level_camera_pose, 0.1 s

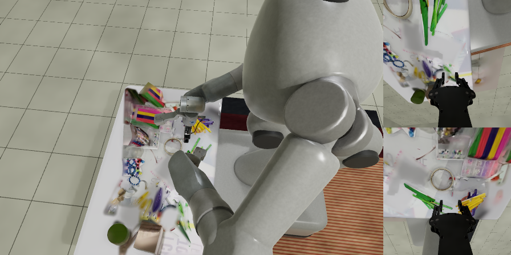R -20 1021 569, -10 99 7, 3 -7 100, 48. L -14 989 300, -1 100 4, 92 2 -39, 32. Camera 1100, 0 86 51, 100 0 0
R495755392490599507503493600048 L496747325499600504592502461032

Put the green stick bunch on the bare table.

R496755403496600507538495592049 L496750341499600506590504456033
